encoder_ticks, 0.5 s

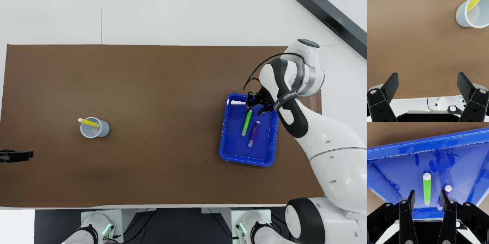R joints 8 34 -12 -84 14 88 13, 571 -371 73, -48 16 -87, -32 -95 1, 50. L joints 23 -28 -10 -132 -5 106 24, 402 515 261, 0 0 -100, -9 -100 0, 86. Camera 442 -23 870, 10 -3 -99, -1 -100 3
2136,2431,1912,1097,2209,3048,2196,50,2310,1731,1938,547,1988,3253,2321,86

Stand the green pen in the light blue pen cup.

2132,2435,1915,1108,2212,3045,2195,50,2310,1731,1938,547,1988,3253,2321,86
